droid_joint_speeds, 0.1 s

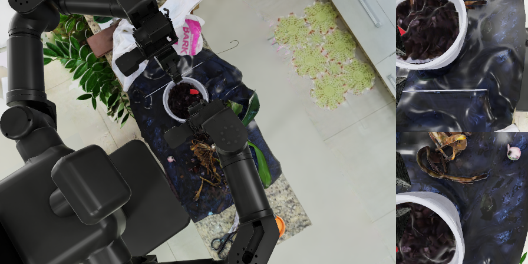R joints 72 -153 -77 -102 -8 -17 68, 390 46 108, 0 21 -98, 0 98 21, 26. L joints 84 118 94 -104 6 -48 -84, 396 196 134, 2 -21 -98, 0 98 -21, 28. Camera 271 -133 1198, 8 13 -99, 83 -55 0

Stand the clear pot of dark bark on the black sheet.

[0.00, 0.00, 0.00, 0.00, 0.00, 0.00, 0.00, 0.71, 0.04, -0.01, 0.01, -0.01, -0.02, 0.01, 0.01, 0.72]
